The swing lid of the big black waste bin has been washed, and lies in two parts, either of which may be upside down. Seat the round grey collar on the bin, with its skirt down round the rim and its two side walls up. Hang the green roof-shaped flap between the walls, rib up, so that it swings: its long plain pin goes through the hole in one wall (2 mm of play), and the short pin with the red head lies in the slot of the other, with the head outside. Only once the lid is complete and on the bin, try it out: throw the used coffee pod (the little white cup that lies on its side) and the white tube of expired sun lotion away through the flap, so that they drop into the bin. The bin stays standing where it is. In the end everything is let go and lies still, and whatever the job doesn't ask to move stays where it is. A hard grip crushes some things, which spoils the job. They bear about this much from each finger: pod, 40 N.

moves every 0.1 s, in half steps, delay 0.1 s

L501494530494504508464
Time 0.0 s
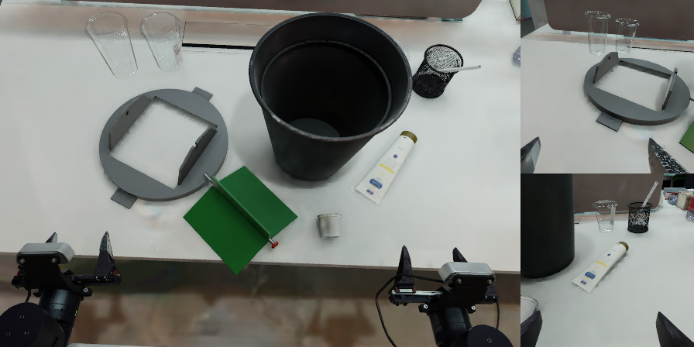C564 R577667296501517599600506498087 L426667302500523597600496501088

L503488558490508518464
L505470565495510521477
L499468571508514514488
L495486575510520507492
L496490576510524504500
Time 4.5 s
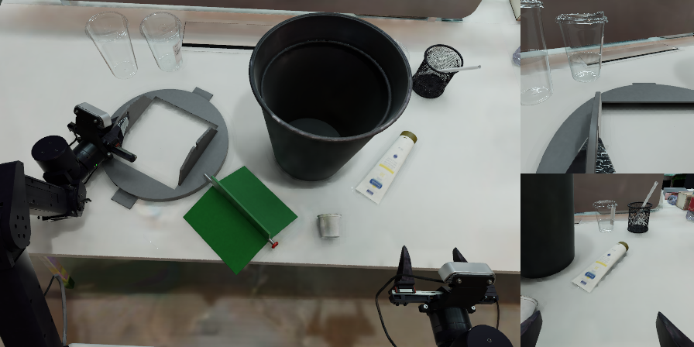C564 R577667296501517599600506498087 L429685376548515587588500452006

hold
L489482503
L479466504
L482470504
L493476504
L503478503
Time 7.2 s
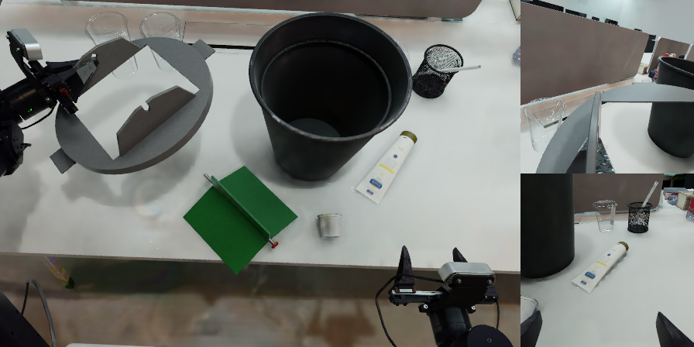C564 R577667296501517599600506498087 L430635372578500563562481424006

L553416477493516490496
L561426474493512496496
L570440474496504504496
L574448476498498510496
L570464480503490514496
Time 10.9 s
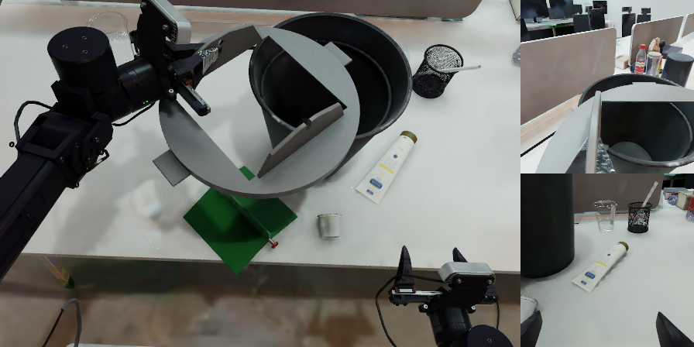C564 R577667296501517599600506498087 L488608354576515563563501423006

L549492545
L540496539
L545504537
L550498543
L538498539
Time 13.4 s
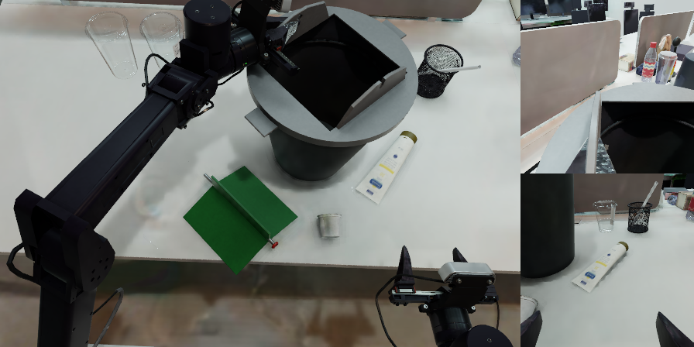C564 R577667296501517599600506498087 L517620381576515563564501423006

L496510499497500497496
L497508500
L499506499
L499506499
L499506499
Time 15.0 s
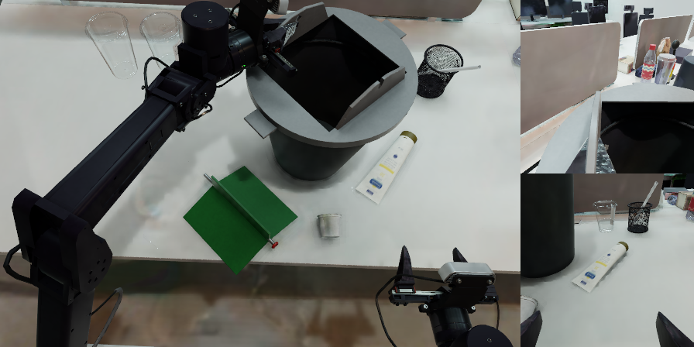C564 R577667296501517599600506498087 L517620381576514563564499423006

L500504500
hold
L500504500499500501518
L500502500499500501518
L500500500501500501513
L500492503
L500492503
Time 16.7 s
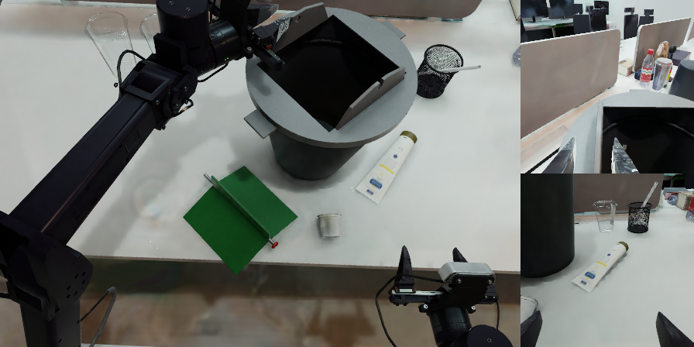C564 R577667296501517599600506498087 L511611376576514563564499423032

L487494487
L487492487
L487492487
L490494487
L493496490
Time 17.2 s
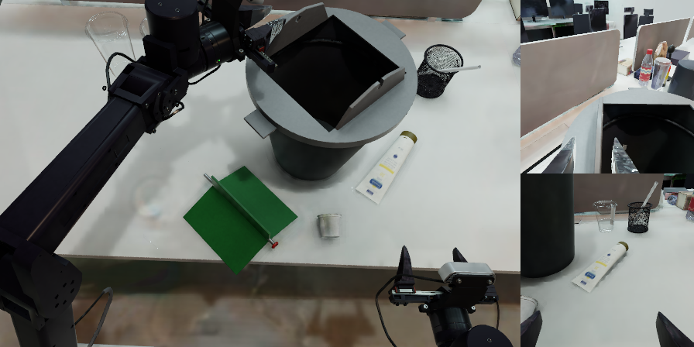C564 R577667296501517599600506498087 L508610374576514563564499423032

L497498494
hold
hold
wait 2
R472496502497492503486 L478506477499504501500
R445492503494482506486 L455514460499506504500
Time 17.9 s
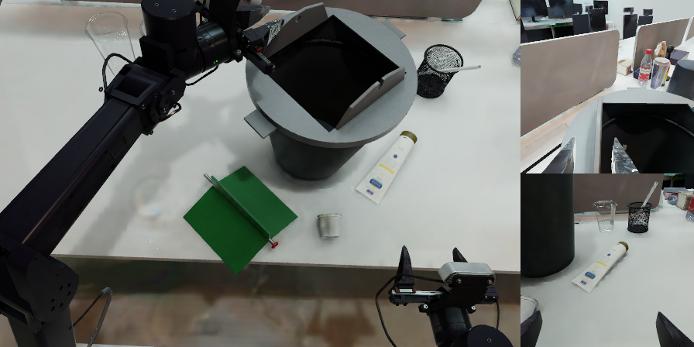C564 R576668296501518598600506498085 L507610372577515563563499423032

R431484503494478508492 L443510452501506504500
R459482504498488507500 L464502468504504501500
R459484504498490507485 L468508467503506503500
R446484505497486508485 L458516460501508504500
R431480506497480511491 L448518450501508504500
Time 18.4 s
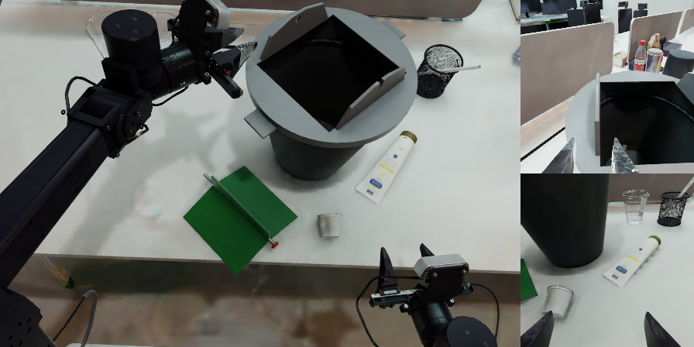C564 R563667296485524596599509513065 L496613363579517559560500420032

R459480506500488508500 L464506468503506503500
R457482508500488508486 L468510467
R443486508497484506486 L458520460500502503500
R428486509498480507491 L446520453501500504500
R455484508501488507500 L465508470
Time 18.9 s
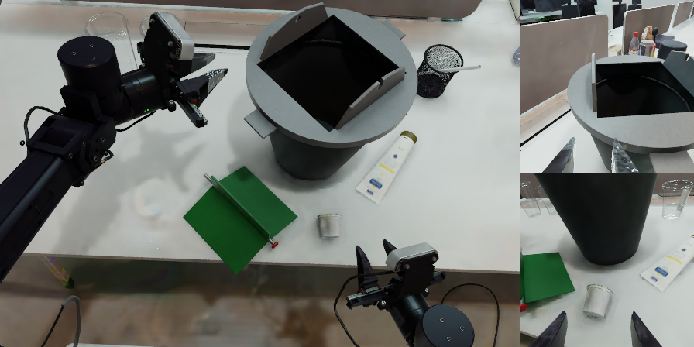C564 R549666297470528591595514527047 L485616353580519557558502419032

R456486509503488506491 L466512471501498501500
R443492510501484501491 L457522464499494501500
R431494512501478501495 L444524457500492500500
R453488509503484503500 L465512473
R452492511506484503500 L465516473500492500500
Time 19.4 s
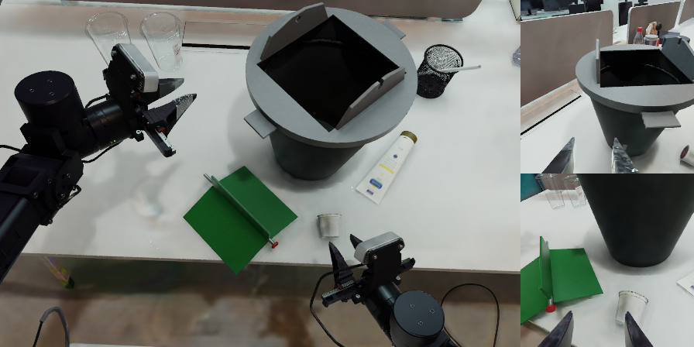C564 R538667299460530587592515537038 L475619344577519561561503421032

R440500513506482497500 L455522465499486501500
R429504516507476496500 L441524460500480500500
R453494512508484500500 L461516477500486500500
R453496512509484497500 L461520480499484499500
R443504516509482494500 L451526472497478497500
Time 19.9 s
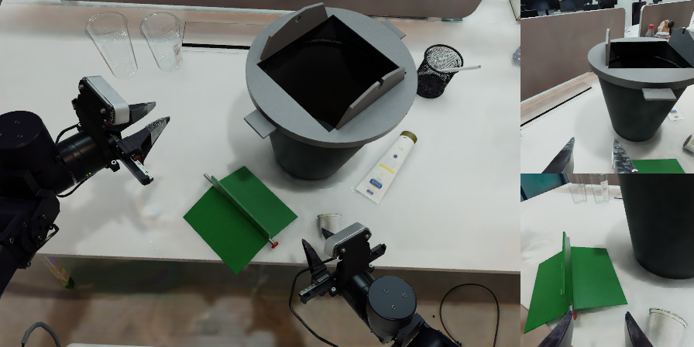C564 R526669302449530581586512550038 L465623335571518568569504428032

R430512517509476492500 L440528464497472497500
R453502512509484497500 L459518478499480499500
R453502512509484497500 L458520480497480500500
R443508516509480494500 L448528472496476499500
R430514517509476492500 L438532462496470496500
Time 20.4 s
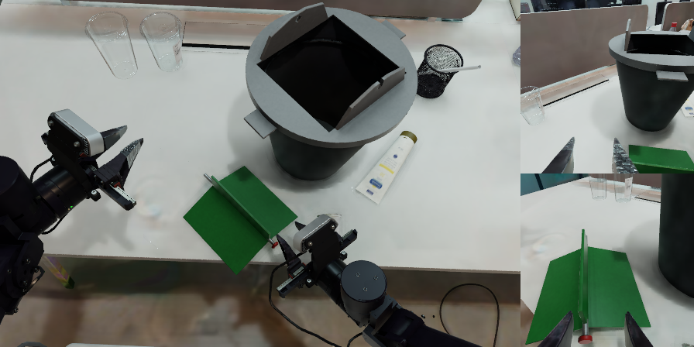C564 R516672305442530576580506560038 L455626328560518578579504438032

R453504509509482494500 L459524478494480497500
R480496503507492499500 L459524478494480497500
R494494500 L448530470494476497500
R496494501 L441532462494472497500
R497496500 L458526477494480497500
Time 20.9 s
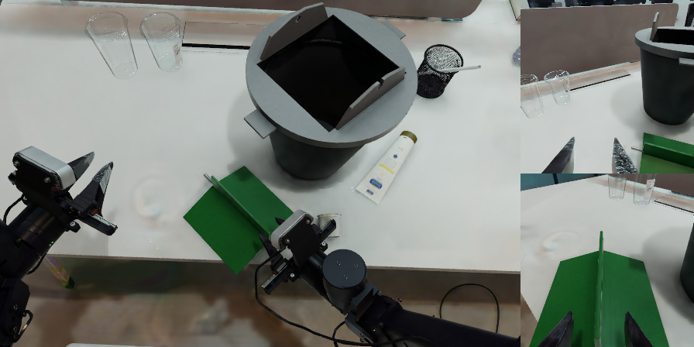C564 R507675307435530570574500568038 L442631319543516589590503456032

R497496500 L466526483494484497500
L466524483494486497500
L469522483494486497500
L476520487494488497500
L480518488494490497500
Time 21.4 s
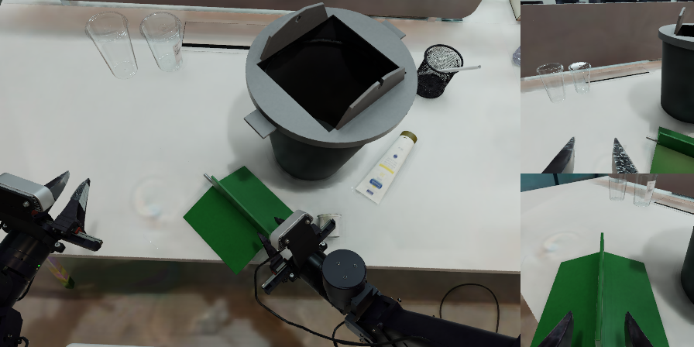C564 R507674307435529570573500568038 L434634313532516593594503467032

L482516493494492497500
L485516493494492497500
L487516493497494497500
L486514494497494497500
L486514494496494499500
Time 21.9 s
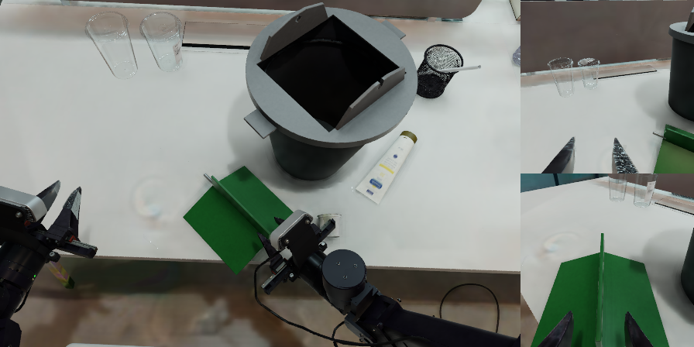C564 R507674307435529570573500568038 L431636311526516595596502473032

L492510497
L497510500
L499510501
L500508503
L500508503
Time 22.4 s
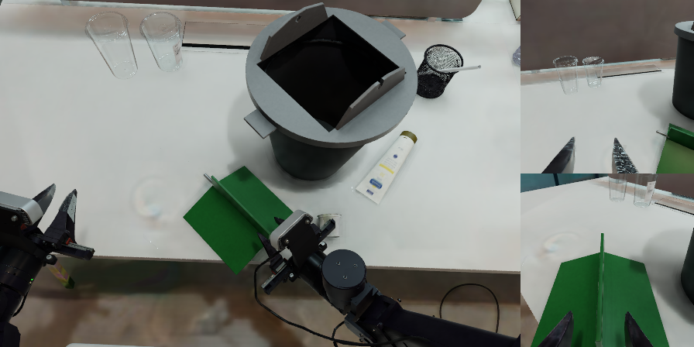C564 R507674307435529570573500568038 L429636310524517596597502475032

L500508503
L499506501
L500504500
hold
hold
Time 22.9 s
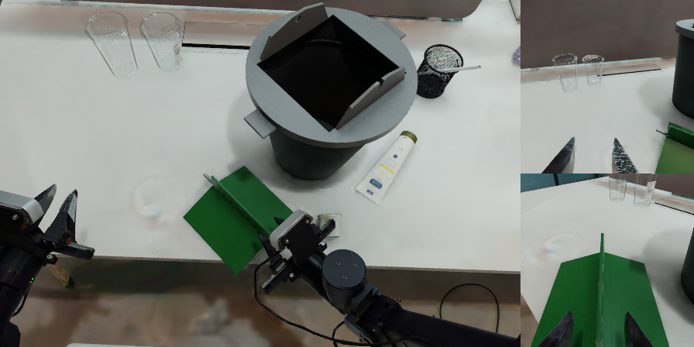C564 R507674307435529570573500568038 L429637310524518595597501475032

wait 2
R499514504499500499493
R496526507497500500493
R496528507
R496514504
R496508504501498501494
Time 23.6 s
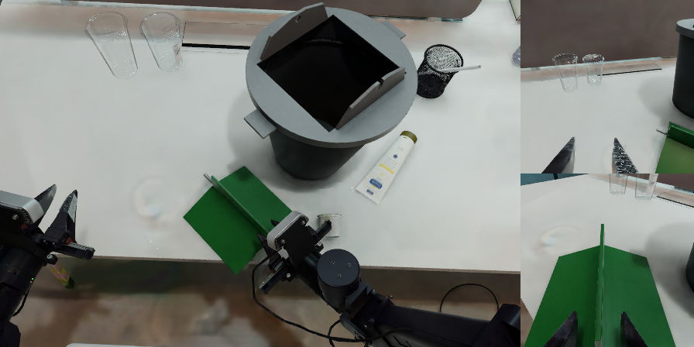C564 R506679308435531570573500568032 L429637310524518595597501475032

R497510503501498501494
R497514503
R497514503
R497514503
R497512503
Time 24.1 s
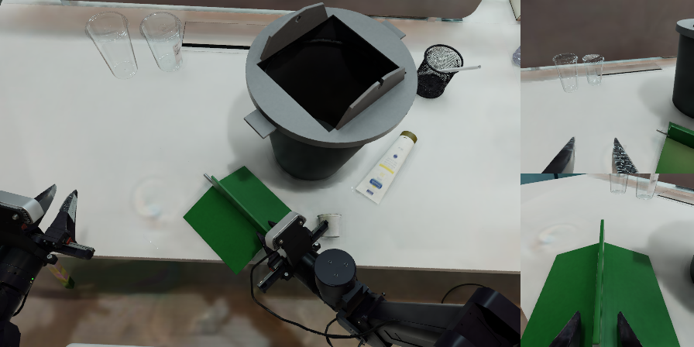C564 R505682309435530570573500568027 L429637310524518595597501475032

R499506501499498501473
R500502500499498501473
R500500500499498501486
hold
hold
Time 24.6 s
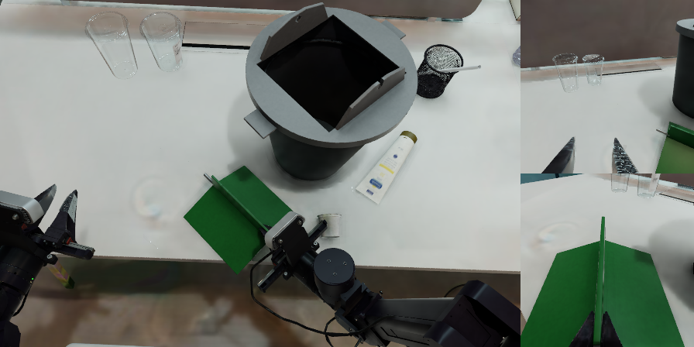C564 R505683309434530569573500569005 L429637310524518595597501475032

R500502500500500500495
hold
hold
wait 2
R501470499
R501438496
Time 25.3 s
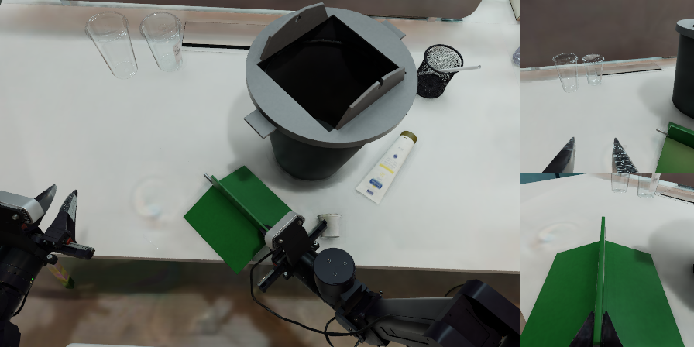C564 R505683309434530569572500569005 L429637310524518595597501475032

R513412482501498501495
R522402468503496506495
R532404452501492504495
R535410441500488503495
R536410437500488503495
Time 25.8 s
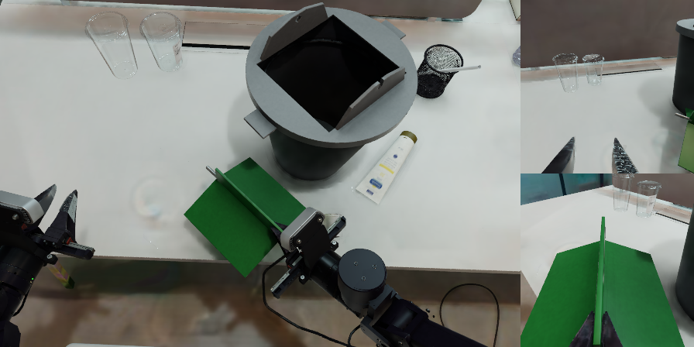C564 R510662303431527568570501571005 L429637310524518595597501475032

R538410438501488504495
R538404441501490504495
R535402441501490504495
R536404440501488504495
R536406440501488504495
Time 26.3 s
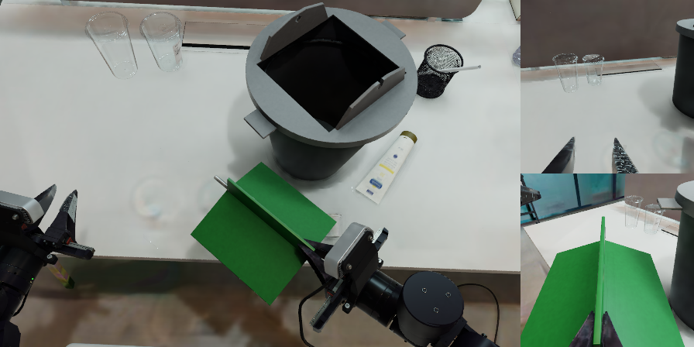C564 R519640289426524562565503576005 L429637310524518595597501475032

R535408447503490503495
R536408457506492503495
R537416478507494502495
R535418493508494503495
R531424515510496502495
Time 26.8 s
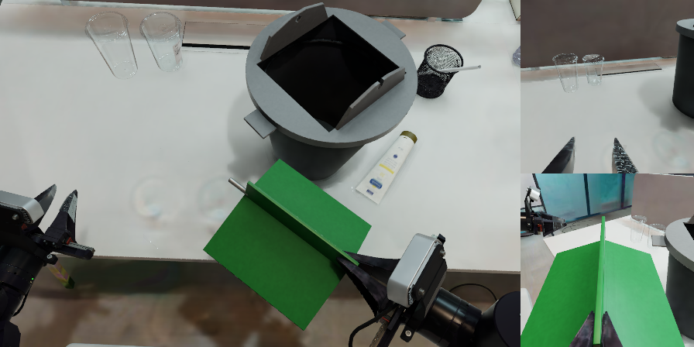C564 R528618280422520559561503579005 L429637310524518595597501475032

R528428529511498500495
R528434551516502499495
R527436568518502499495
R523444570518502499495
R519448565518502499495
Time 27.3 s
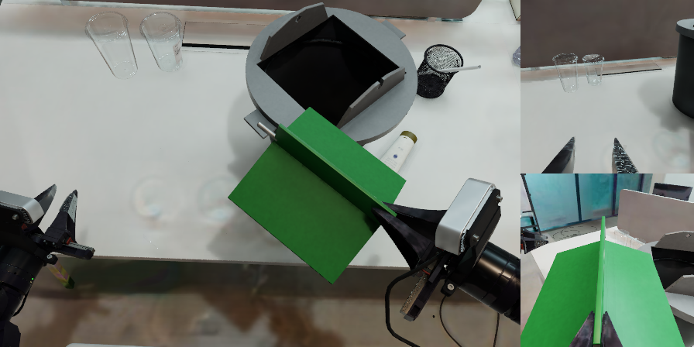C564 R536605293425516564564497577005 L429637310524518595597501475032

R516450560518504499495
R516454562514504497495
R519458565510506499495
R517464564507504499495
R516470565501506496495
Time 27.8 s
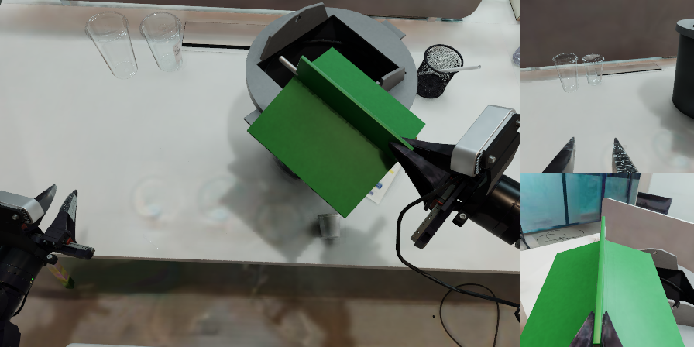C564 R541598310429514569568492572005 L429637310524518595597501475032

R515474567499506496495
R517482567494506494495
R520492570489508494495
R520496570486510494495
R519498568483510494495
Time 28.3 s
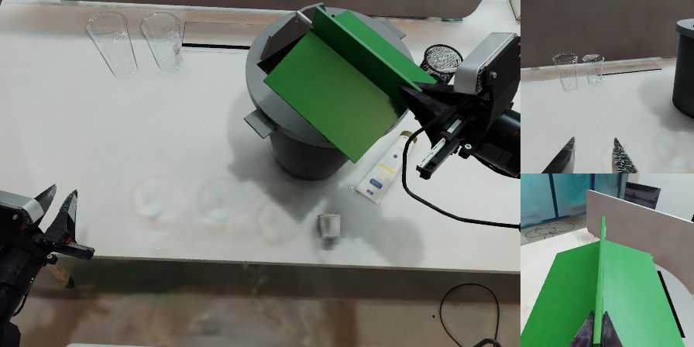C564 R545595328434521572572494569005 L429637310524518595597501475032

R512496541490506496495
R508502534489504494495
R504504535487502493495
R505508540487504493495
R504510527489504494495
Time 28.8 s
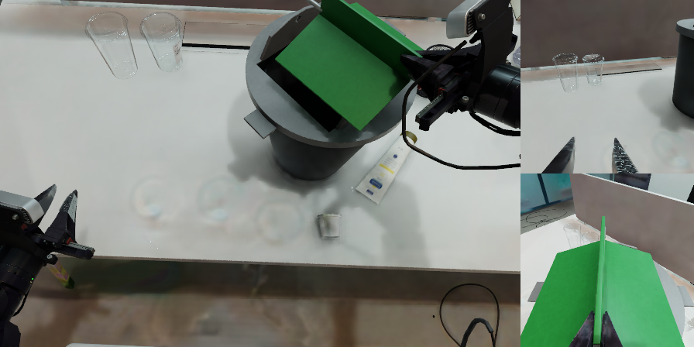C564 R548597340439533572576499565005 L429637310524518595597501475032

R498508516493502493495
R493508507494498491495
R491510503494498491495
R493510501494498494495
R494506503496498496495
